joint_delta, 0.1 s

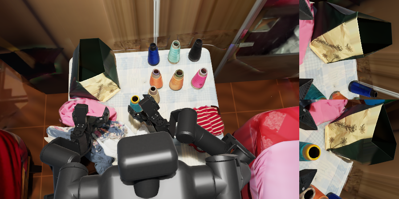R joints -10 -29 38 -140 -61 60 -46, 376 27 213, 67 45 -59, 56 -83 0, 79. L joints 23 17 16 -160 47 80 20, 363 223 230, 78 -12 -62, -16 -99 0, 108. Camera 27 -20 1331, 30 -1 -95, -7 -100 -1

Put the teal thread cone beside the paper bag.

R506505495499503506502501
